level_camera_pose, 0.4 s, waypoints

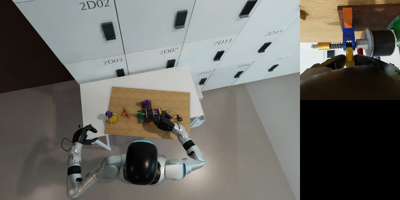R 79 1074 326, -12 55 83, -99 -5 -11, 11, tips -26 76 133, -25 94 125, -55 42 57. L -293 1046 191, 81 56 15, -16 -3 99, 27, tips 26 64 128, 31 100 127, 56 43 50. Camera 1181, 1 93 36, 100 -1 0
R520769331488555583401495489011t500500500i500500500m500500500 L427761298581556515484497599027t500500500i500500500m500500500

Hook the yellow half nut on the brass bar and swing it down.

R520771329487536592401495488000 L427761298581556515484497599032
